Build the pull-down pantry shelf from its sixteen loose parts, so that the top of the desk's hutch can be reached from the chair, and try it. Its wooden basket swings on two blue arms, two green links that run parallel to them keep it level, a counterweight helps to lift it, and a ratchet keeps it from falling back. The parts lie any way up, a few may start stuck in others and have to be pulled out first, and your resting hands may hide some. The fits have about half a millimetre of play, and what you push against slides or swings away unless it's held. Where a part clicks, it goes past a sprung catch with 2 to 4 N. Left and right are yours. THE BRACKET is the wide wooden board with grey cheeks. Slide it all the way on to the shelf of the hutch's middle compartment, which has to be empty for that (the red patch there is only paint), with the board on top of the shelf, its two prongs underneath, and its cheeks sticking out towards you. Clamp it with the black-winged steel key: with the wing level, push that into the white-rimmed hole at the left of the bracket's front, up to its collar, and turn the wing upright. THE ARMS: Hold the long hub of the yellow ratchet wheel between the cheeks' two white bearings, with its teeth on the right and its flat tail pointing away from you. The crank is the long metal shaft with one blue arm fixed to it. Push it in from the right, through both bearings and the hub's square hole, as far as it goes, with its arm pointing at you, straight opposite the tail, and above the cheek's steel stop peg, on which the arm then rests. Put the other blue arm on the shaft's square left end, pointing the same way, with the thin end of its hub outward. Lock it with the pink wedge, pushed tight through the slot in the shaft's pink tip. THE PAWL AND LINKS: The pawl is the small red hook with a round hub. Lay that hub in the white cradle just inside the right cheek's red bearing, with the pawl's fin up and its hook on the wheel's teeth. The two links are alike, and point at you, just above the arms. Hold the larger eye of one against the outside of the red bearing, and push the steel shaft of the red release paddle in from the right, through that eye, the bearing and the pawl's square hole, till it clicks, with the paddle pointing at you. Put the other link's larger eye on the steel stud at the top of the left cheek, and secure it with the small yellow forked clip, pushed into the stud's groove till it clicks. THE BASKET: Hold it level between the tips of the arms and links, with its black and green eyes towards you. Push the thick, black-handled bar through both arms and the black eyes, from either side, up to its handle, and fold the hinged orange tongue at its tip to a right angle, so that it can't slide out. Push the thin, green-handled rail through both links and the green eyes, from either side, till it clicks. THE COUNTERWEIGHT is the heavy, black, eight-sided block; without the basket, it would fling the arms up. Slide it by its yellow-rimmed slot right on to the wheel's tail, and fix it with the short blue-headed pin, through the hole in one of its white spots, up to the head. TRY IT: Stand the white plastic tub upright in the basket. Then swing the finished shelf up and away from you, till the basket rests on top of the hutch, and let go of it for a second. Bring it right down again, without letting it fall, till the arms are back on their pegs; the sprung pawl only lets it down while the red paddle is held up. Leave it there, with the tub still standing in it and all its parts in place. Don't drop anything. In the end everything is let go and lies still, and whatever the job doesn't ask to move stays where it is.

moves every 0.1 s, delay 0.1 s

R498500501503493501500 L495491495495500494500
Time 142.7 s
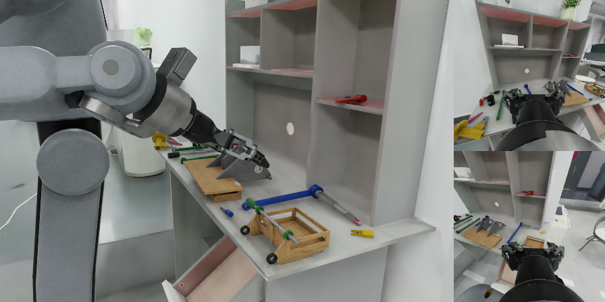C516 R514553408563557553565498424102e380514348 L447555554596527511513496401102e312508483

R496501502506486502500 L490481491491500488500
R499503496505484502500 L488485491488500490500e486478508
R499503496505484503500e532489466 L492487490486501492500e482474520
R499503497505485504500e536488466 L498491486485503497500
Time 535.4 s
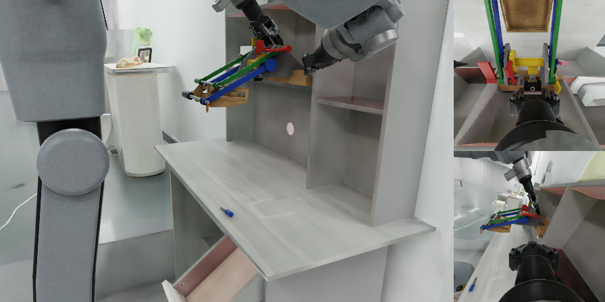C516 R550516476486539591593473525000e500464346 L544503536559577525459501591056e428432570

L497502500
hold
hold
hold
L500500501500500500514
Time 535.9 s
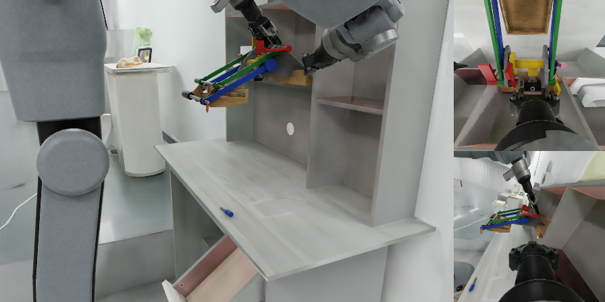C516 R550516476486539591593473525000e500464346 L543503536558577525459501591056e427432570

L500500500500500500508
L500500500500500501506
L498504500
L498504500
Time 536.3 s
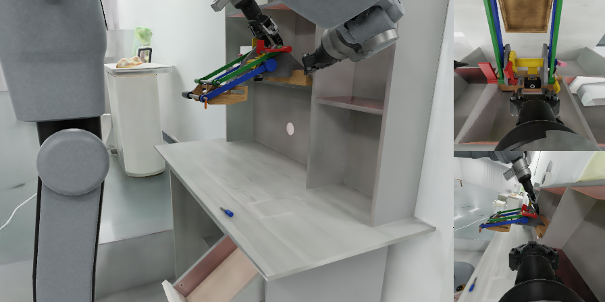C516 R550516476486539591593473525000e500464346 L543502536559577526459501591063e427432570

L498505499
L502503501
L505501502
L506501502
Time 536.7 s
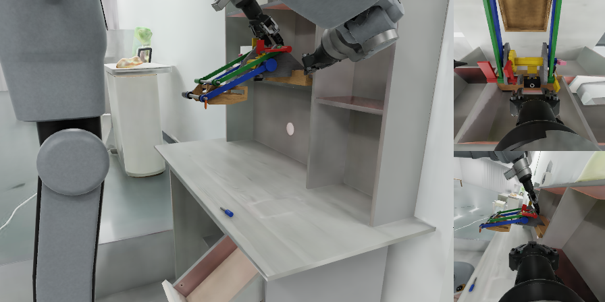C516 R550516476486539591593473525000e500464346 L544502537559577526459501591063e427431570

L503503500
L502503500
L503503500
L505502501
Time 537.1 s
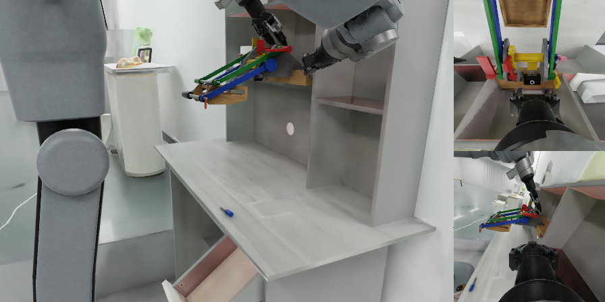C516 R550516476486539591593473525000e500464346 L546500538559577526459501591063e428431569

L505502502
L502504500500501501463
L499506499500501501463
L498507498500500501474
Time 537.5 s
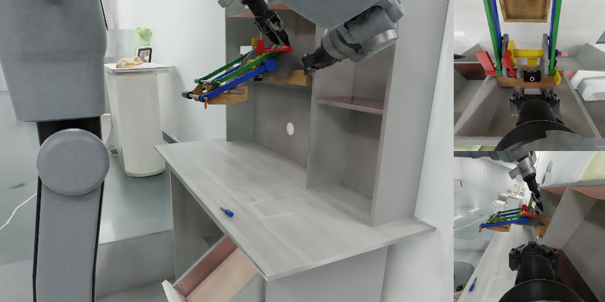C516 R550516476486539591593473525000e500464346 L549499538559576526459501591034e429431569

L498507498499500501492
L497507499
L497507499
L498506498
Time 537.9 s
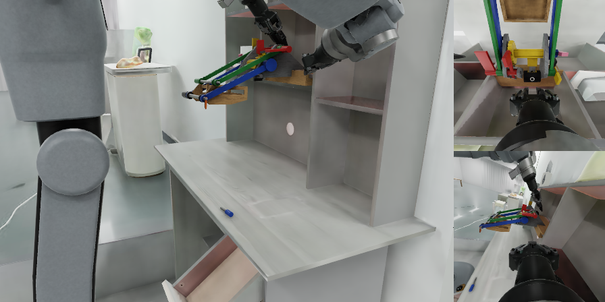C516 R550516476486539591593473525000e500464346 L549499539559576526459501591027e429431569

L498506498
L498506498
L498506498
L498506498
L498506498
L498505498
L499504499
L499502499
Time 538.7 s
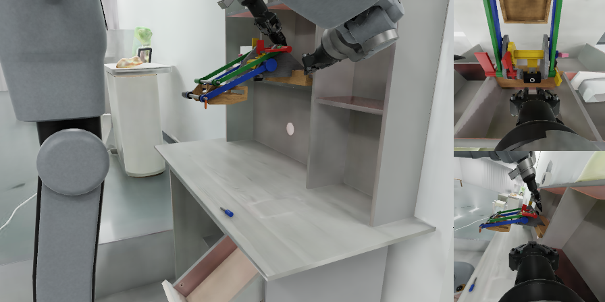C516 R550516476486539591593473525000e500464346 L548500538559577525459501591027e429431569

L499502500
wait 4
L497502498
L495503497
L495503499
L495503499
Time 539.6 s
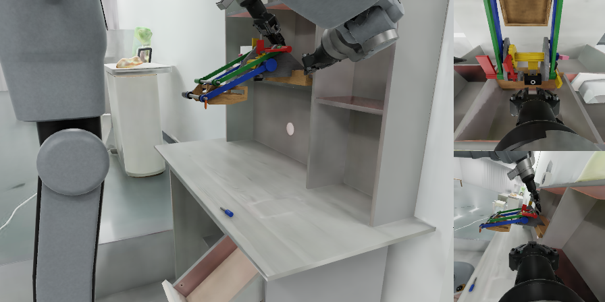C516 R550516476486539591593473525000e500464346 L547501537559577525460501591027e429431569

L494503499
L496502499
L496502499
L494503499
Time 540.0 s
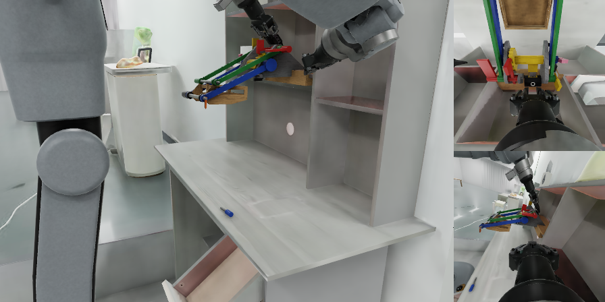C516 R550516476486539591593473525000e500464346 L545502536559577525459501591027e428432570

L495502499
L495502499
L494502498
L495502499
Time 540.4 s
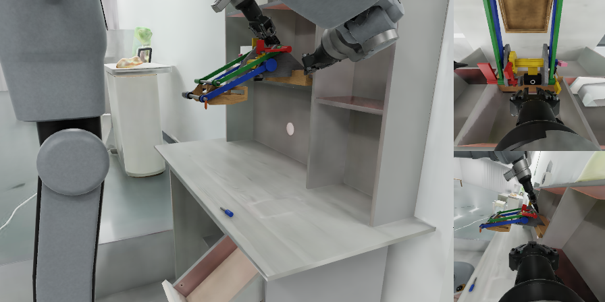C516 R550516476486539591593473525000e500464346 L543503535559577525459501591027e427432570

L498500500
hold
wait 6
R492512496497500500526 L498494499
R484525492494499501526 L495487498
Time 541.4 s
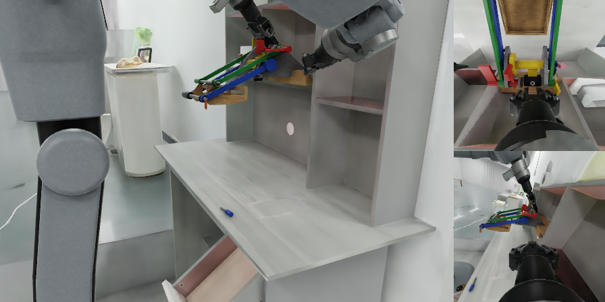C516 R550518475487540591593473526006e500464346 L542503536558577525459501591027e426431570

R479530490493499502520 L495483497
R480530490494499502506 L493484496
R479530489494499502500 L491485495
R480531489494499501500 L490485494
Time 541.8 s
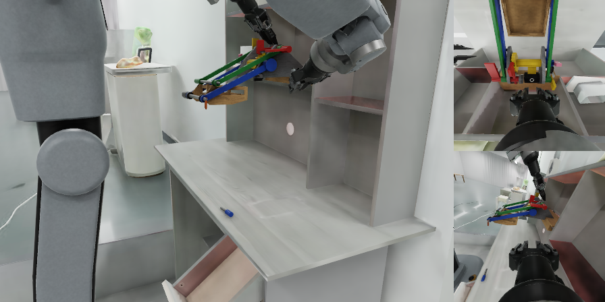C516 R542530471484548586593477529026e498465343 L539496534558577525459501591027e424429570

R480531490494498501500e494510493 L494491496e495488496
R480531489493499502500e494511494 L498497498e497489496
R480529490494499502500
R481528490495499501500
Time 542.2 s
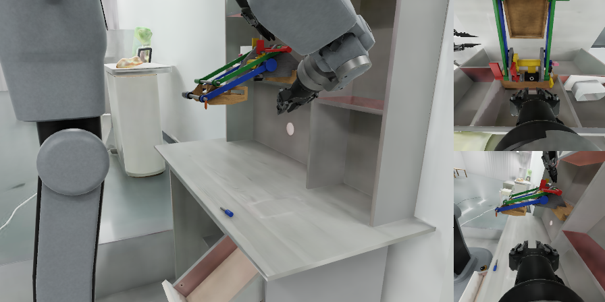C516 R534542467482556581592481533026e496467341 L537494534558577526459501591027e422426570

R481531488494499501500
R481531488494498502500
R481530488494498502500 Le500492496
R481531487494499501500e496509496 Le499491495
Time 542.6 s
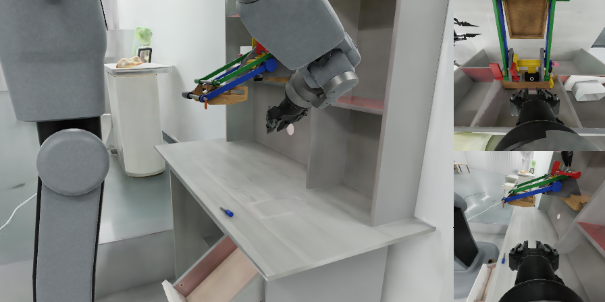C516 R528553462480561577592485536026e495469340 L538494533559577525459501591027e422425569

R481531488494499501500e495510496
R482529488495499501500
R483528488495498501500
R481530486494498502500
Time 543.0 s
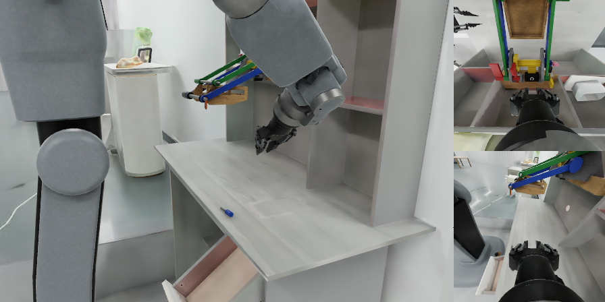C516 R522565457478567571591488539026e494472339 L538494533559577525459501591027e422423568

R481530485493499501500
R481529485494499501500
R481528485494498501500 Le500494496
R481529483494498501500 Le500494496
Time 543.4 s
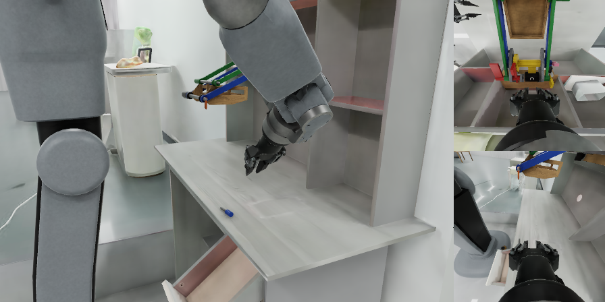C516 R515577451476573564591493542026e494473339 L538494533559577525459501591027e422423568

R482526486495499501500e496511498
R484523488495499501500e496511498
R488515492497499501500
R491512497
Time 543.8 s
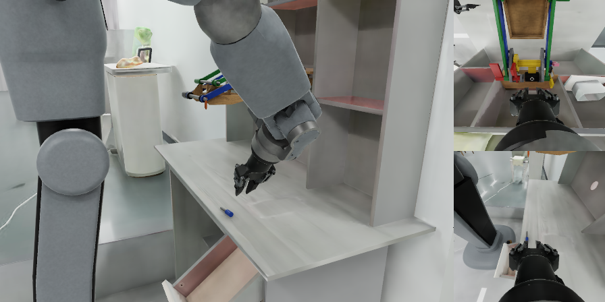C516 R508588445474578558590497544026e493476339 L538494533559577525459501591027e422422568

R493512500498500501500
R493512500
R495510500
R496509499
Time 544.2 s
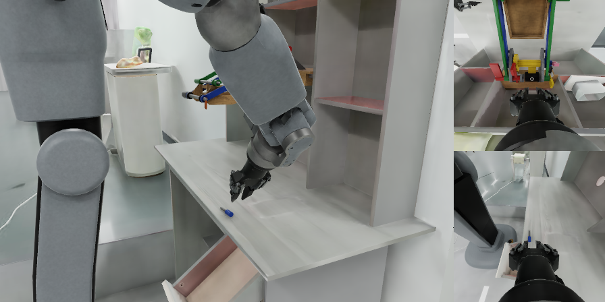C516 R506591445473578556590499544026e494478340 L538494533559577525459501591027e422422568

R496508500499499500500
R497507500
R497507500
R496508499 Le500495497
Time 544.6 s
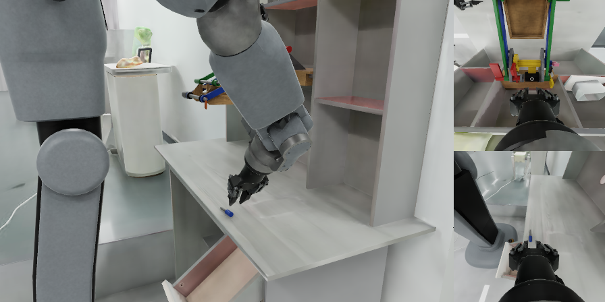C516 R505594445473579556589499545026e494479341 L538494533559577525459501591027e422422568

R497505499 Le500495497
R498502499
hold
hold
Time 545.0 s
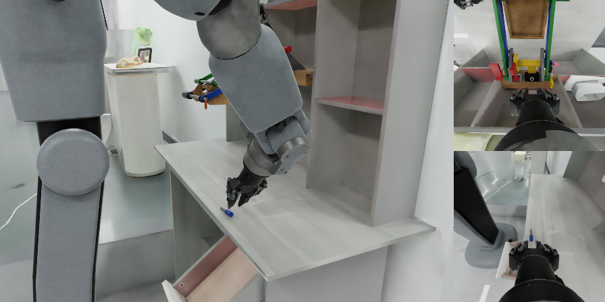C516 R504595445473579556589499545026e495480342 L538494533559577525459501591027e421420567

hold
R497508504499499500500
R495513507499498500500
R495511506
R497509504
R498509504
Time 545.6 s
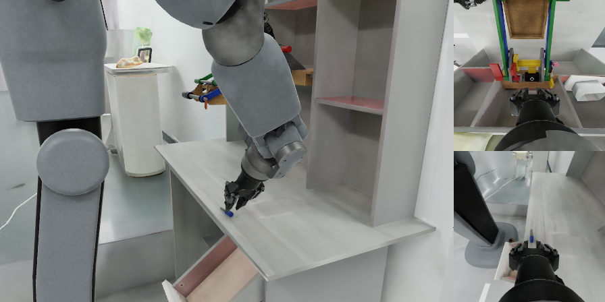C516 R503599448472579554588499547026e496481344 L538494533559577525459501591027e421420567

R497508504
R498505503
R498505502
R498505502
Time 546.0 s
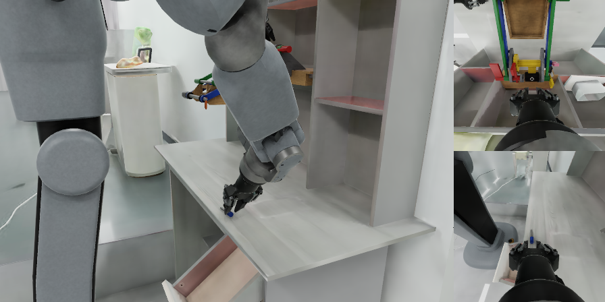C516 R502601449472579555588499547026e498483346 L538494533559577525459501591027e421420567

R498506503
R498506503
R498505502
R499503500499499500474
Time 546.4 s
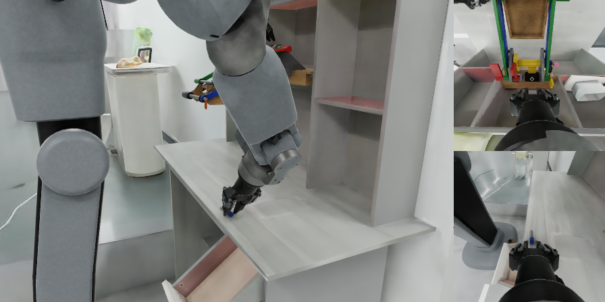C516 R501603451472579555588499547026e498484347 L538494533559577525459501591027e421420567

R500502500499499500474
R501501500500500500485
R501500499500500500489
R501500499500500500489
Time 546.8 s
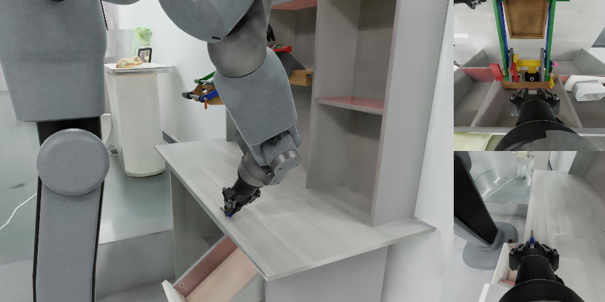C516 R501603451471579554588499548013e498484347 L538494533559577525459501591027e420421568

R501500499500500500489
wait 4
R500490500 L487500498493498502473
R500480500 L473500495486495503473
R500474502 L470498496484494502485
R501473503 L470501494483494502500
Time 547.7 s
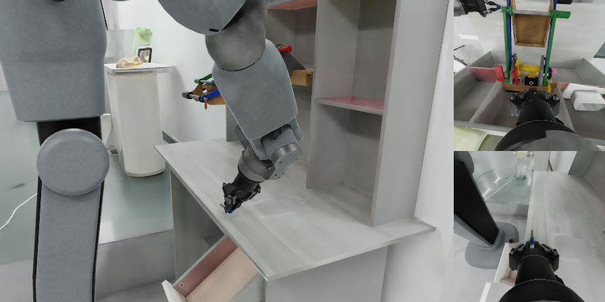C516 R501599450471579553588500547013e497482346 L530495532555582517455512588000e415422571

R501473504 L472502496483494502500
R501473504 L475502496483494502500
R501482503 L477503496483494502500e476523517
R501493503e496502496 L479504497483494502500e476525516
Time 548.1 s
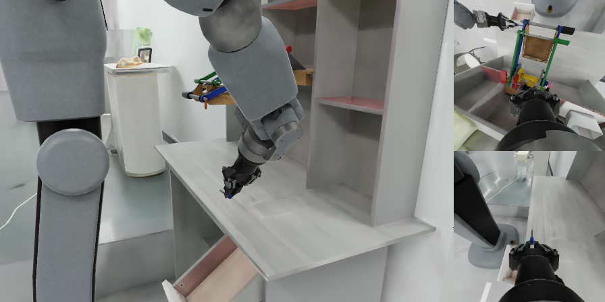C516 R501590450471579554588500547013e496478342 L519496530551586500446532578000e404429578

R500498502e497504498 L481507498483494503500
R499499502 L483507498483494503500
L484507499483494502500
L484508500483494502500
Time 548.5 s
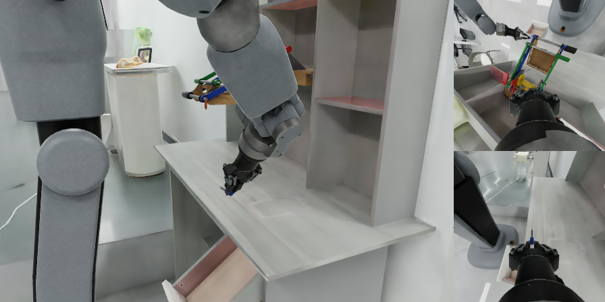C516 R501589451471579554588499547013e495479342 L511499528549585483438548562000e393438583

L484510500483494503500
L484511500483494503500
L482513499483494503500
L481513499483494503500
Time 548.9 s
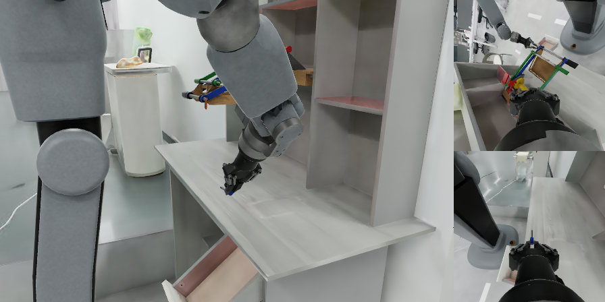C516 R501589451471579554588499547012e495479342 L503503528549579463431561539000e381448585

L479514499483494503500
L478515499483494503500e469528499
L476517498483494503500
L478515498485495503500
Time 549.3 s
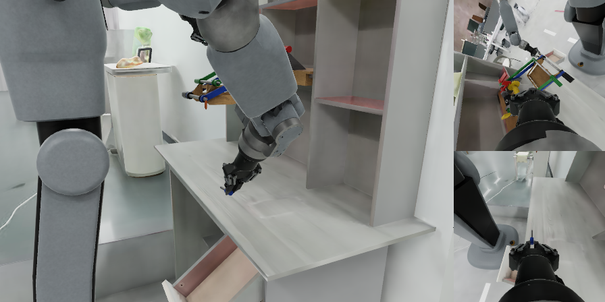C516 R501589451471579554588499547012e495479342 L495508527549571450426565519000e370457586

L485511498491497502500
L489511497492498501500
L490511495492498501500
L490513498493497502500
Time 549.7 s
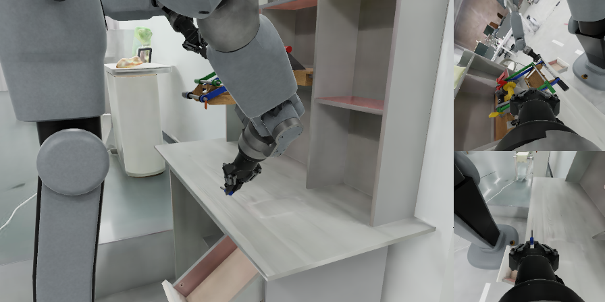C516 R501589451471579554588499547012e495479342 L490513526551564442424565506000e362462584

L494507497496499501500
L498506497
L502505495499500500500
L502507495
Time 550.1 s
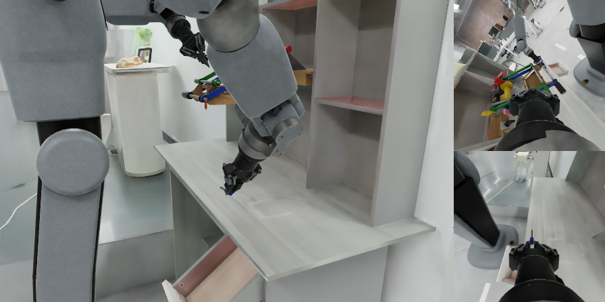C516 R501589451471579554588499547012e495479342 L488515524551561440424565501000e359463583

L501507496
L501506496499500501500
L501506496
L501505497
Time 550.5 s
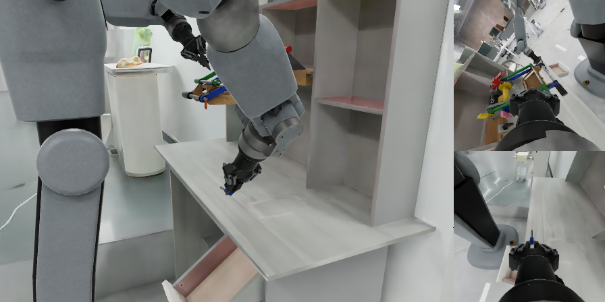C516 R501589451471579554588499547012e495479342 L489518522551561439423564500000e361463584

L501503500
hold
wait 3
L501504501
L502506501
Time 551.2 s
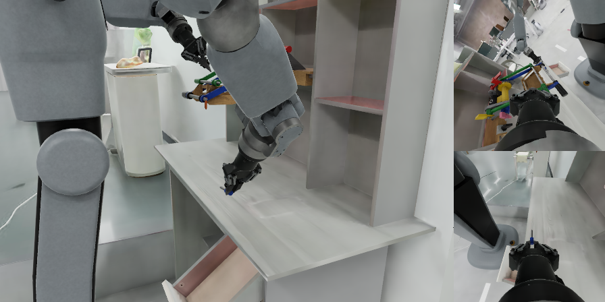C516 R501589451471579554588499547012e495479342 L490519522551561439423564500000e362463584

L502507501
L502504501
hold
hold
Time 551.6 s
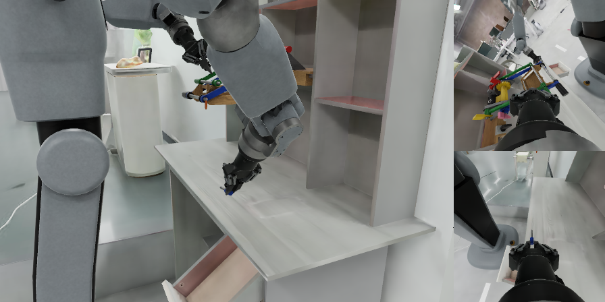C516 R501589451471579554588499547012e494478341 L490520522551561439423564500000e362462584

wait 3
R503481505499497492490
R507461510498494485490
R509449519500492483490
R508451519500492483490
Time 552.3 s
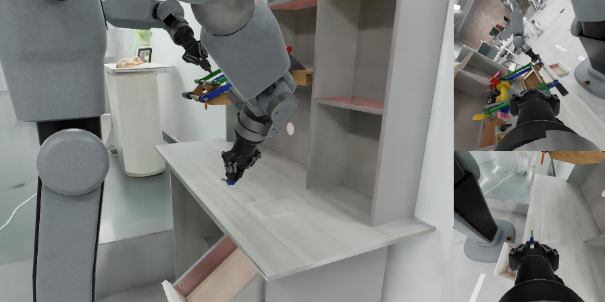C516 R504577454482585550583486554012e494475340 L490520522551561439423564500000e362462584

R507454518499491483490e499493498
R508455518499491483490e502495502
R509456520499491483490
R508457519498490483490
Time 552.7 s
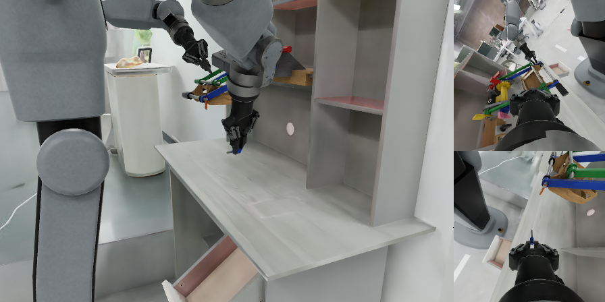C516 R508562459496588546572471562012e494471340 L490520522551561439423564500000e362462584

R509457519498489483490
R509458518498490484490
R509459518498490484490
R509459517498489483490e512490515
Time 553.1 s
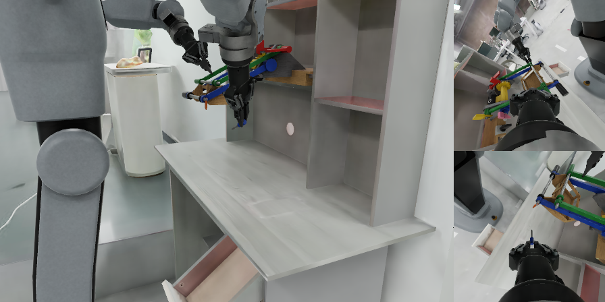C516 R512544467513589543551457574012e500465346 L490520522551561439423564500000e362462584

R509460516497489484490e511491515
R508461516497490485490
R508461516498489484490
R507462515497489484490
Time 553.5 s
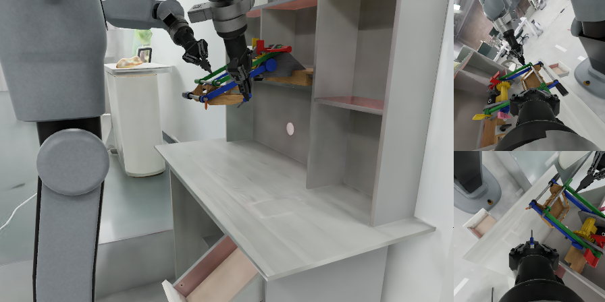C516 R516529473527587542528451583012e504459352 L490520522551561439423564500000e362462584

R507463514497489484490
R507462515497488484490
R506463513496488485490e505485513
R506463513496488485490e504485512
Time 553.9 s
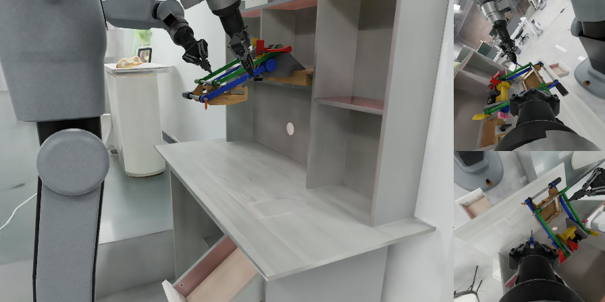C516 R519516477537582543506452587012e506452357 L490520522551561439423564500000e362462584

R506465513497488485490
R506465512497488485490
R504466512496488486490
R504465513496488486490
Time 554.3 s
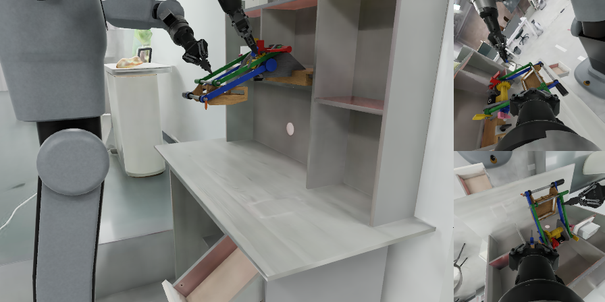C516 R521500483547575547477460588012e507445362 L490520522551561439423564500000e362462584

R506466513496488486490
R506467513496488486490
R505469514497488486490e494480503
R504470515497487486490e494481502
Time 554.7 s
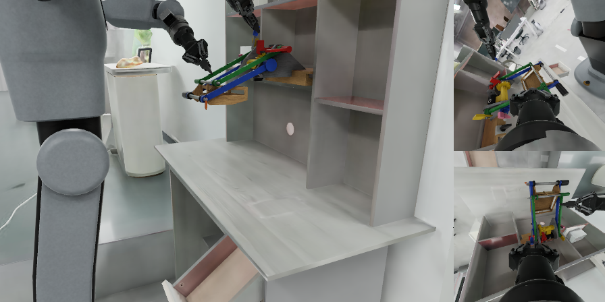C516 R523487489552567552453471584012e506439364 L490520522551561439423564500000e362462584

R504473514496487486490
R504475516496488487490
R504478518496488487490
R504480521496487487490
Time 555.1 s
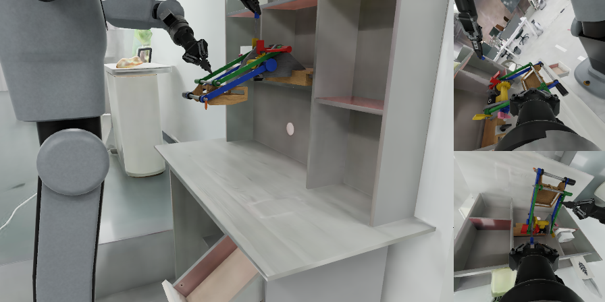C516 R524476496554560559433488574012e505434367 L490520522551561439423564500000e362462584

R504488524496487488490
R505493527496487488490
R505503531495488489490
R505510533495488490490e512509523
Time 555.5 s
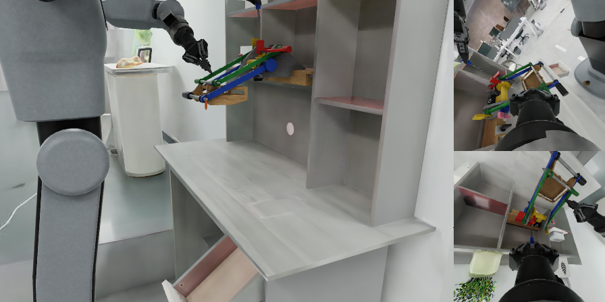C516 R525472507553553566421504561012e507432371 L490520522551561439423564500000e362462584

R503510522497492494490e509510516
R504512521498494495490
R506513528497491492490
R505517525496492494490
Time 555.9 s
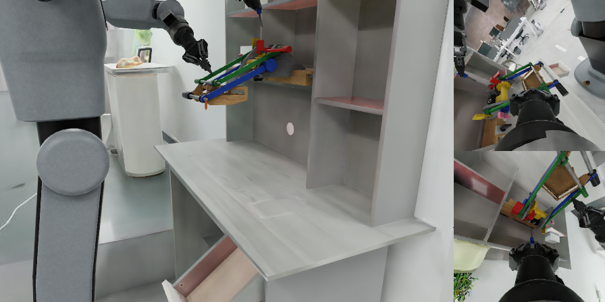C516 R526475518550549571414516549012e510435378 L490520522551561439423564500000e362462584

R507517519498494496490
R506517516499495496490
R506519512498497497490
R504515511498497498490
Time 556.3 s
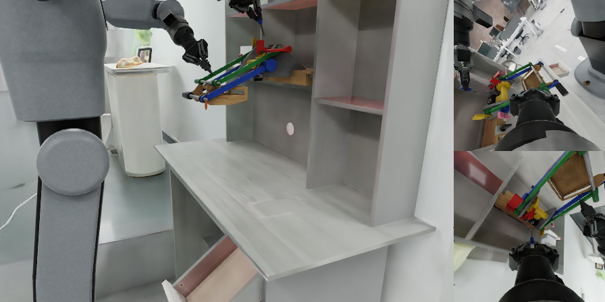C516 R528481527547548575412524540012e512438384 L490520522551561439423564500000e362462584

R504508506
R505508502
R505509502
R504511501e499498502
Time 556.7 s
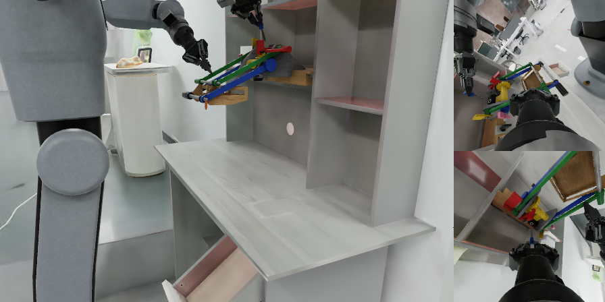C516 R529484530546548575411526538012e513439386 L490520522551561439423564500000e362462584

R504509501e499496501
R504506501
R504505501
R504506501500499499490
